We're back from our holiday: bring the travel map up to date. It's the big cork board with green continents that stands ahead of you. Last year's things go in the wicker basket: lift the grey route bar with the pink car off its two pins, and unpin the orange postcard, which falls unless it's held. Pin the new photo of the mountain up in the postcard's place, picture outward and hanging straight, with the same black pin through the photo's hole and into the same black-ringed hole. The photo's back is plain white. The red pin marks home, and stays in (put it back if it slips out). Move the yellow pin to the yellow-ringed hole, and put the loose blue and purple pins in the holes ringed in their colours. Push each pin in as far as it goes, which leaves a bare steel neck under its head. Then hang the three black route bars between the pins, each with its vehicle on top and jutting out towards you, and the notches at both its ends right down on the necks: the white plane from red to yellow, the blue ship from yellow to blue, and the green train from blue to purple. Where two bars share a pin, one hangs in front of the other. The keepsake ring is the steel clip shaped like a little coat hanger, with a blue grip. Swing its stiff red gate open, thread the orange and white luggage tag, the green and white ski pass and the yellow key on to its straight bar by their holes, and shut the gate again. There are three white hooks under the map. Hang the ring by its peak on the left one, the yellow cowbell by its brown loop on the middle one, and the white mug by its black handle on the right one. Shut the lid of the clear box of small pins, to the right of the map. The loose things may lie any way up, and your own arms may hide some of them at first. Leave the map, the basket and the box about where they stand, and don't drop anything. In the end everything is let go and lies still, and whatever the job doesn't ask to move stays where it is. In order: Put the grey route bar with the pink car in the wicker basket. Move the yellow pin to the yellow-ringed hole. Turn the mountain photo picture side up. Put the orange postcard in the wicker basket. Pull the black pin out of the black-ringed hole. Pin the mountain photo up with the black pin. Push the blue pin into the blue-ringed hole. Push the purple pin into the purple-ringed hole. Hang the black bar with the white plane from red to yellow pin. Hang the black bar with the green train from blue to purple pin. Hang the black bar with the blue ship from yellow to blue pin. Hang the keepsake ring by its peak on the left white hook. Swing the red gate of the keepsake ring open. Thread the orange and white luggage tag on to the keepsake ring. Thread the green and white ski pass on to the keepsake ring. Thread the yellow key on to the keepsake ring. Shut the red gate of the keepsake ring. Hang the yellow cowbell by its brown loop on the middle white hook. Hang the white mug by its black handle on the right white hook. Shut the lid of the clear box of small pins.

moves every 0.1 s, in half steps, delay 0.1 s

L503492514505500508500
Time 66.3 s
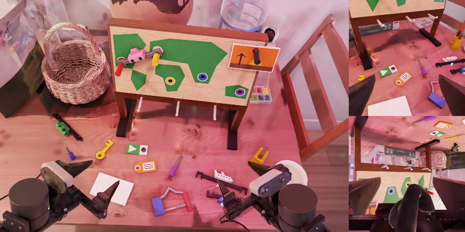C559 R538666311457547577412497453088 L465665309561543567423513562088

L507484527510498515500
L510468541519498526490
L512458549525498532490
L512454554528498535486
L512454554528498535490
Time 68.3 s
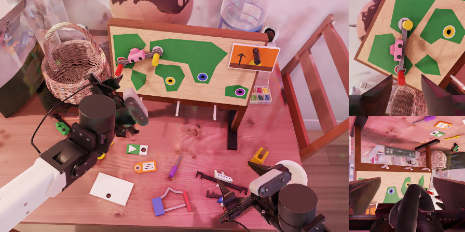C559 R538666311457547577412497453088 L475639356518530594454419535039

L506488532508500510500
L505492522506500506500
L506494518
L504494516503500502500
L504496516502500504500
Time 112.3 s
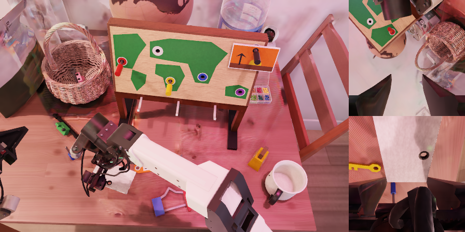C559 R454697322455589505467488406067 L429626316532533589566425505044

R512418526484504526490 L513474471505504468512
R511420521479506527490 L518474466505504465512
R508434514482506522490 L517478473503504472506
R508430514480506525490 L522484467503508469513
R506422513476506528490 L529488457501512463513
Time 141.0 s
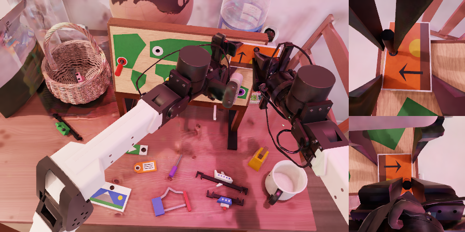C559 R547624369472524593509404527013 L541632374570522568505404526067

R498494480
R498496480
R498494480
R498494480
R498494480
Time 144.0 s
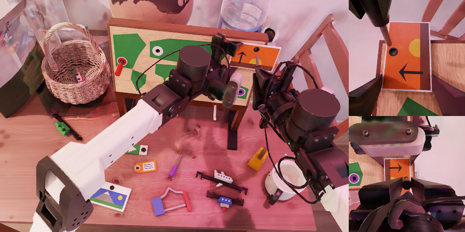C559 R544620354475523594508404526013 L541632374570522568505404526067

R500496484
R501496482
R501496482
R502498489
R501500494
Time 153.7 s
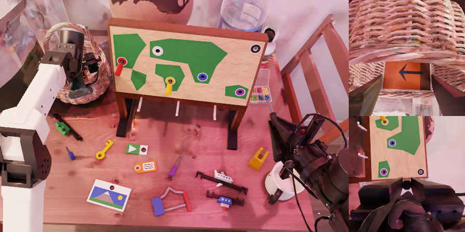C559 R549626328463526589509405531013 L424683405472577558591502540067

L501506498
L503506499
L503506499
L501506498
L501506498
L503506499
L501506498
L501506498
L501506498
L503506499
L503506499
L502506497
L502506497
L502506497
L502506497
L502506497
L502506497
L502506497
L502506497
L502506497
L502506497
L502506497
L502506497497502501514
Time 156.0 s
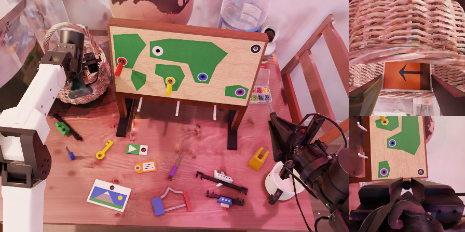C559 R549626328463526589509405531013 L425683405473576558592502540067

L502506497497502501512
L501504498497502501509
hold
hold
hold
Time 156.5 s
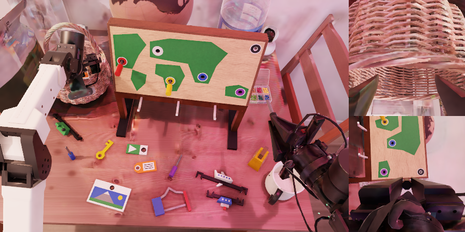C559 R549626328463526589509405531013 L425683405473577558592503539078

hold
hold
L502484492
L505468484
L510452480
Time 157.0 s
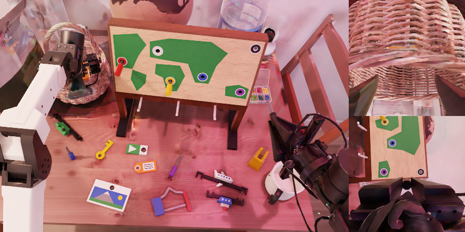C559 R549626328463526589509405531013 L425683404473577557592503539078

L512448479
L513458471499496497500
L511464462497492493500
L514474443489488487500
L514486427484484481500
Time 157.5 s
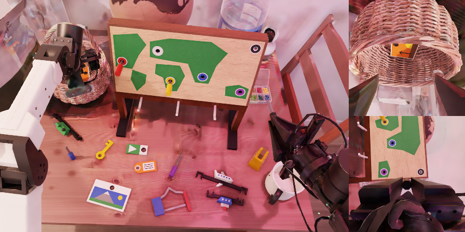C559 R549626328463526589509405531013 L427673398474579556591502541078

L512494446486486484500
L514498446487484483500
L515504432482482480500
L514500446485486482500
L514504443485484482500
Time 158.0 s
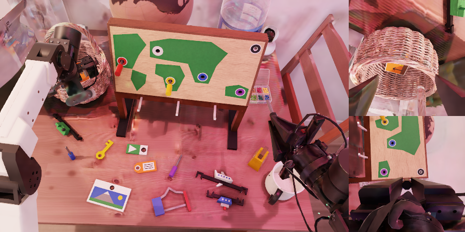C559 R549626328463526589509405531013 L429672384479588542586496551078

L514510431481480477500
L512506446485486482500
L511508448485484482500
L510514434481480477500
L508508449485484482500
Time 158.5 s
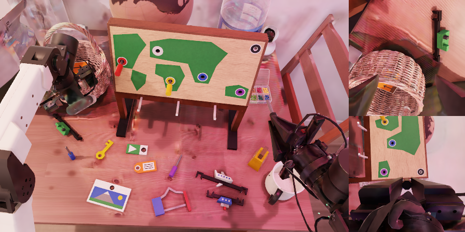C559 R549626328463526589509405531013 L432675371488595529578492562078

L510508450485484482505
L513516436483480478505
L511512448485484482500
L511512451485484482500
L512520437481480477500
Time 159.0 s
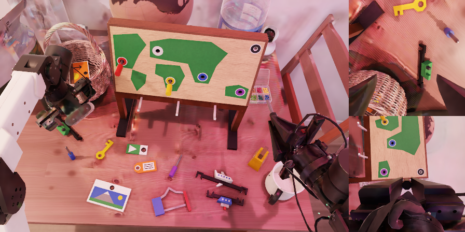C559 R549626328463526589509405531013 L434679358498599515569490572082

L511512451485484482500
L513512452486484480500
L517520438483482478500
L513514452485484482500
L515516455486484480500
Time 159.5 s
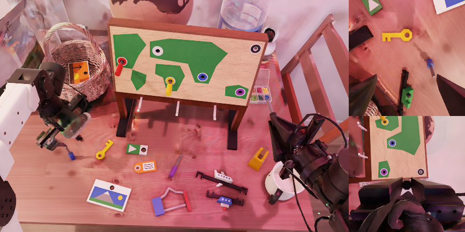C559 R549626328463526589509405531013 L436684345512599503558491581082

L516524442483482478500
L515516453487484483500
L518516455488484481500
L520524444485482479500
L517522452485484482500
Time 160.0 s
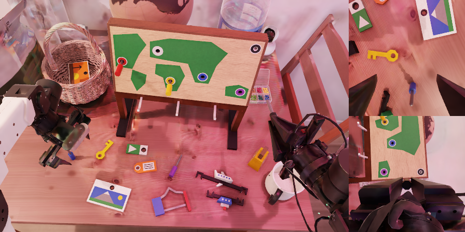C559 R549626328463526589509405531013 L438690333525597493547494588082

L521522454486484480500
L523526451486482480500
L520522459487486483500
L519518469490488485500
L518516471494488487500
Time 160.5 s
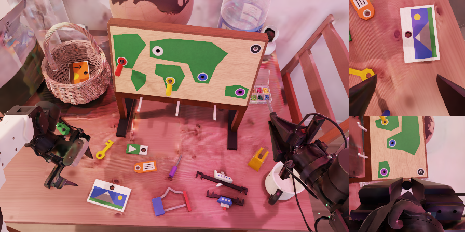C559 R549626328463526589509405531013 L442697323537592485537500593082

L517514473493490489500
L514510481495492490500
L510506487497494493500
L511504490496494495500
L511504490498496496500
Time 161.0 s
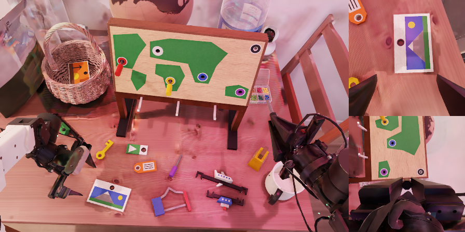C559 R549626328463526589509405531013 L444701317544588483532502595082

L513506487497496493500
L514506488497496493500
L513504489499496495500
L511502493
L509498494
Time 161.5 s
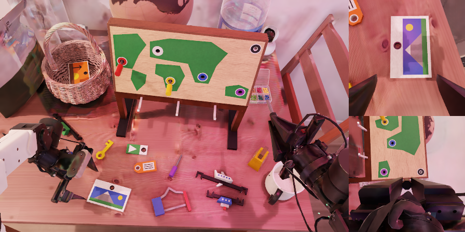C559 R549626328463526589509405531013 L446704315546587483530503595082

L508496495
L507494497
L507494497
L505494496
L505494496
L507494497
L507494497
L505494496
L505494496
L507494497
L507494497
L505494496
L505494496
L507494497
L505494496
L505494496
L507494497
L507494497
L505494496
L505494496
L507494497
L507494497
L505494496
L505494496
L509486489507502500500
L509478482516504500500
L510470476526506504500
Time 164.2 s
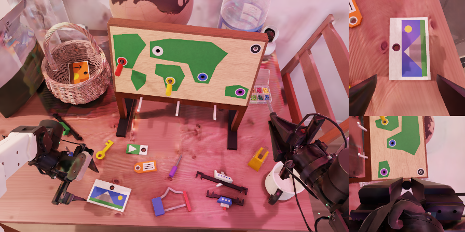C559 R549626328463526589509405531013 L447703314546588486531499595082

L508468472534508506500
L509464470538510507500
L508464472540510508500
L508468475535510507500
L506472478531508507500
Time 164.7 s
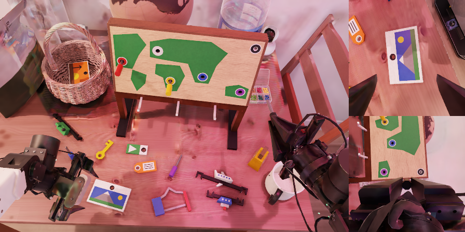C559 R549626328463526589509405531013 L449695308541591508539475589082

L504478482525506506500
L505482484520504505500
L503490490512502503500
L501496498
L500498500
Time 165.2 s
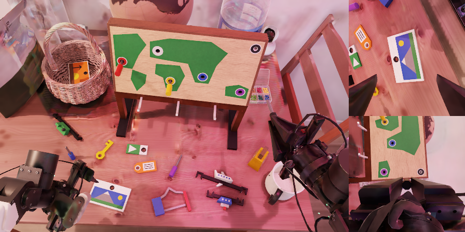C559 R549626328463526589509405531013 L450691304538590521545463581082

hold
hold
hold
L506480506508500498500
L512462512515502498500
L520438521525504494500
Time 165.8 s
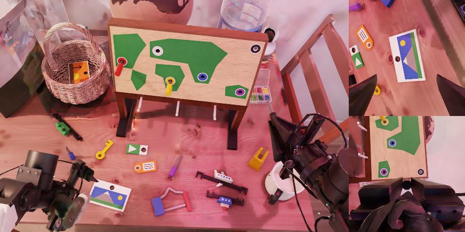C559 R549626328463526589509405531013 L450689305538589523545460580082

L523422528532506494500
L526414530536508491500
L529410534537508492500
L527410533537508492500
L527412533537506492500
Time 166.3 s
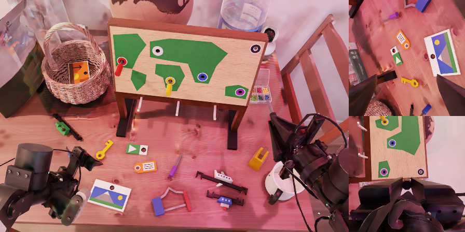C559 R549626328463526589509405531013 L455673311544580541546441566082

L523422528534506495500
L519430526529504494500
L515442521525504494500
L513450517522504495500
L510468511515502498500
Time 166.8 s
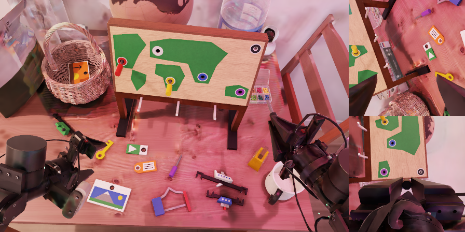C559 R549626328463526589509405531013 L460656317550565557545424546082

L506482506507502500500
L501490503
L499492502
L499494502
L501494503
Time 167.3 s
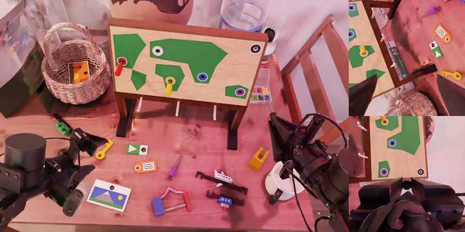C559 R549626328463526589509405531013 L461654318551563559546422543082

L502492501
L502492501
L502492501
L500492500
L500492500
L502492501
L502492501
L502494501
L502494501
L502492501
L502492501
L500494500
L502494501
L502494501
L500494500
L500494500
L502494501
L502494501
L502494501
L496506500495498497500
L491518499487496499500
L483534497475494499500
L477542495467494496500
L475544494463494496500
L475544494460494497500
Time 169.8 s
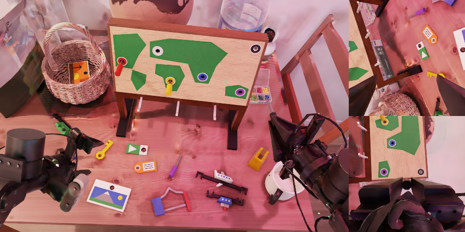C559 R549626328463526589509405531013 L458660318548571552544429555082

L475546492460494497500
L476546490462496498500
L477548491462496498500
L477548491463494496500
L477550491461494495500
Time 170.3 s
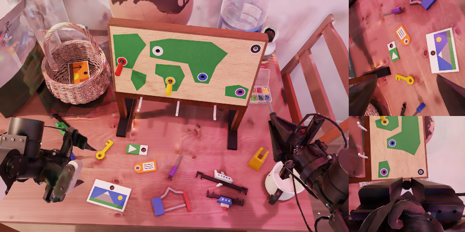C559 R549626328463526589509405531013 L450673317546585527538454580082

L480550490461494495500
L483554490460494497500
L484556488460494497500
L488560488463494496500
L493558489467496496500
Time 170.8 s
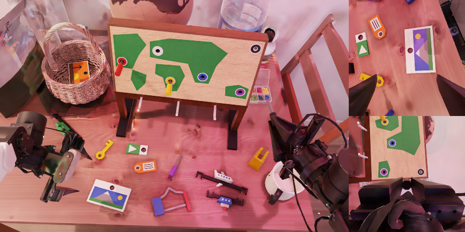C559 R549626328463526589509405531013 L445685316546589504533479592082

L498536492479498496500
L500528493484498495500
L502528492486498496500
L504530493488498497500
L504524493489498498500
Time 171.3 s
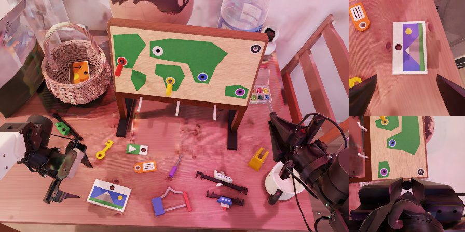C559 R549626328463526589509405531013 L444697315547587488530497595082

L504514493492498498500
L506512494492498498500
L509512494494498499500
L509514494495498497500
L509514494495498497500
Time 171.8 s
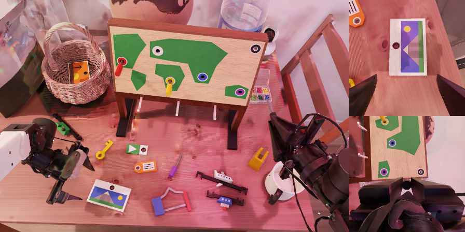C559 R549626328463526589509405531013 L444700314547587485529501596082

L509514494495500497500
L509510494
L506504494
L506500494
L504500493
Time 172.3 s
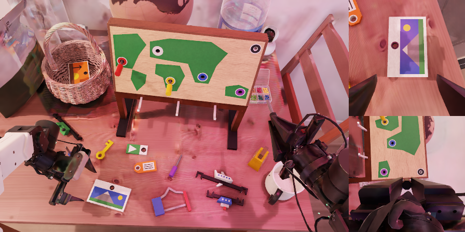C559 R549626328463526589509405531013 L445703314547587484529502596082

L504500493
L504500493
L506498494
L505498496
L503498495
L503498495
L503500495
L503498495
L503498495
L503498495
L503498495
L503498495
L502500497
hold
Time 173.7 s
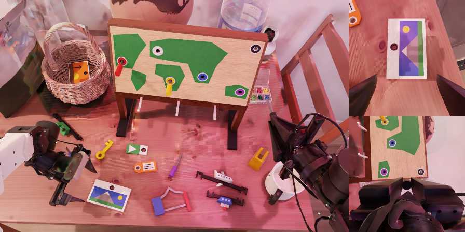C559 R549626328463526589509405531013 L445703314548586484529502596082

hold
L504506498
L507510497497500501500
L507514500
L506512501
L506512501
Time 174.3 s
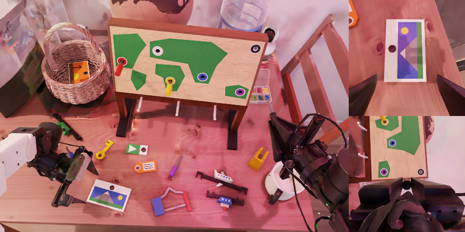C559 R549626328463526589509405531013 L447705313548586482529504596082

L507514500
L505512499
L506512501
L508514502
L508512502
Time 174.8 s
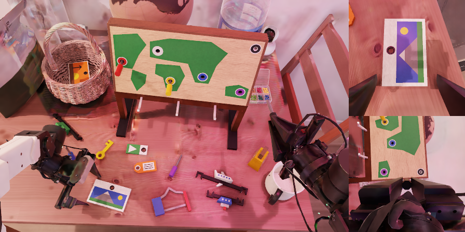C559 R549626328463526589509405531013 L448708312548586482529504596082

L506512501
L507512500
L507512500
L506512501
L503514502
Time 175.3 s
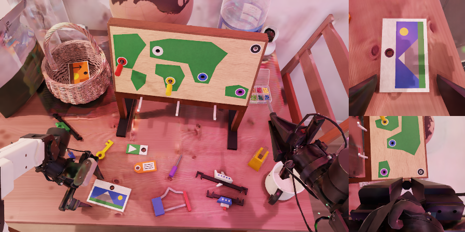C559 R549626328463526589509405531013 L450710312548586482529504596082

L501510503
L500500500500500500500
L500500500
hold
hold
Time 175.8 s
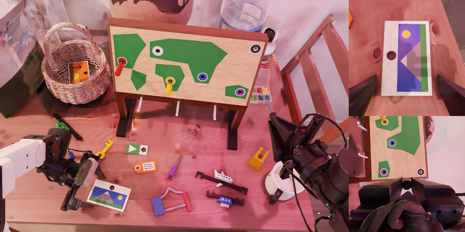C559 R549626328463526589509405531013 L451711312550585483529503596082

L497502501500500500460
L497502501500500500460
L497502501500500500460
L497500501500500500460
L497500501500500500460
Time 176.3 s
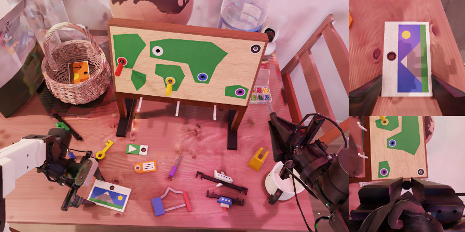C559 R549626328463526589509405531013 L451711312550585482529503596067

L497502501500500500460
hold
hold
hold
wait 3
L497482501
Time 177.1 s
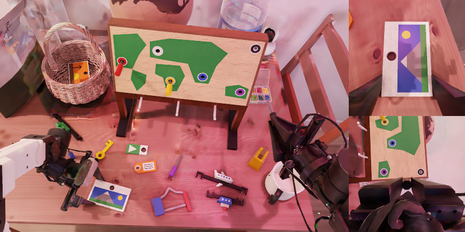C559 R549626328463526589509405531013 L451711312551584482529503596067

L497464501
L501448498
L501446494
L506438487504502498490
L510430480508502495490
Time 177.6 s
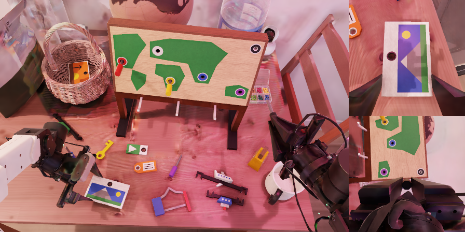C559 R549626328463526589509405531013 L451702312550585483529502596067

L510448483505502496490
L516446486506504494490
L517434487510504492490
L523420486512504491490
L516448489509504494490
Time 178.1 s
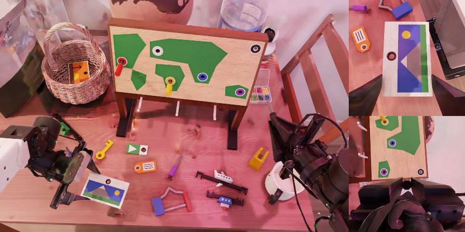C559 R549626328463526589509405531013 L452687309551585488531494595067

L522450495509504496490
L527438502514504497490
L532424505520504498490
L521452501511502497490
L526460511513500501490
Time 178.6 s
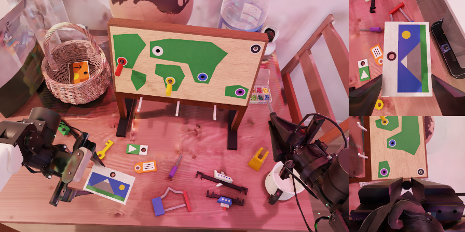C559 R549626328463526589509405531013 L457674310553585496535483592067

L537454525520500503490
L546440535527500502490
L529460525518500501490
L533472530518498501490
L543472540521498504490
